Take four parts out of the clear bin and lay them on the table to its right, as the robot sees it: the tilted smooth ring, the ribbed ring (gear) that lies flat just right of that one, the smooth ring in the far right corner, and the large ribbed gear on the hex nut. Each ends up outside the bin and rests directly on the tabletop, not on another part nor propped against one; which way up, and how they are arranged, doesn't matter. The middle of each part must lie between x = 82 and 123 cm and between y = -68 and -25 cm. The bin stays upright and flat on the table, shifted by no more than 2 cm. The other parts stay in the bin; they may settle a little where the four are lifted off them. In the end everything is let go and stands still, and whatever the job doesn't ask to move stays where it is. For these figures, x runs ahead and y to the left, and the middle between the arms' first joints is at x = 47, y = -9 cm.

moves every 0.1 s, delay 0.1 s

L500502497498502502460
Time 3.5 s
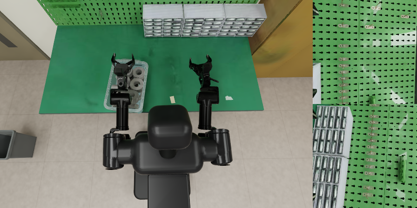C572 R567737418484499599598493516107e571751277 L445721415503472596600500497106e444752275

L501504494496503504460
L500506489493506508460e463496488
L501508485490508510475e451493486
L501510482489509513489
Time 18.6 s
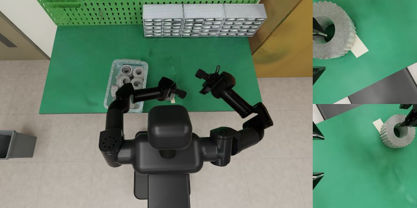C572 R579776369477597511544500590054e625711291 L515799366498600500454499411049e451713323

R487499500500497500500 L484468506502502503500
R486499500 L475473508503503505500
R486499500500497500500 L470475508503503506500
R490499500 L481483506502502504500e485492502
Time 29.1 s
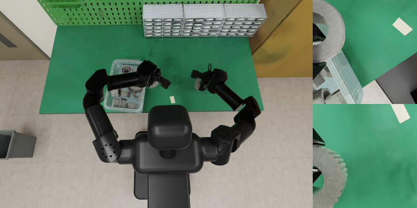C572 R583795381485599504529500596034e615713303 L486764372488599501443494418034e425685326

R517499511500502500490 L528508494497497492490
R516500511500504500490 L526511494496496492490
R515500511500504500490 L525513494496496492490
R514503510501503500490 L523516495497497494490
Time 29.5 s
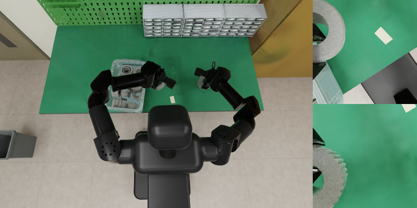C572 R590796386485599504533501594034e614713304 L498768370501600496446497416034e430691327

R513504509501503500490 L522518495498498495490
R511507507 L520521495498498495490
R510509507 L517523495497497495490
R508510506 L515525496497497495490
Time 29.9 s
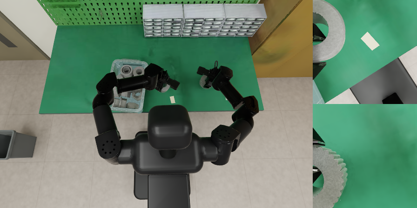C572 R594799388485599505535500594034e612713306 L507776369508599493448498414034e434697327

R506511505 L514526496497498495490
R504512504 L512527496497498495490
R503512502 L511527497497497495490e507524493
R502511501 L510528497497497495490e507524492
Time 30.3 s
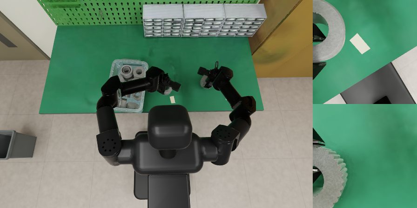C572 R596803390485599506535500594034e610715307 L512786368515598491451499413034e438705325

R501511500 L511528496497497495490
R501510500 L510528497497497495490
R500509500 L509527497497497494490
R500506500 L504518498498498496490
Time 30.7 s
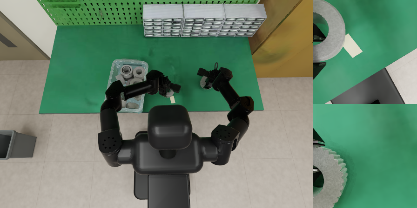C572 R596806390485599506535500594034e608716308 L516796367522597488453500412034e441711323

R500504500 L501515499
R501502501 L503515501
R501502501 L502516500
R500502500 L500513499
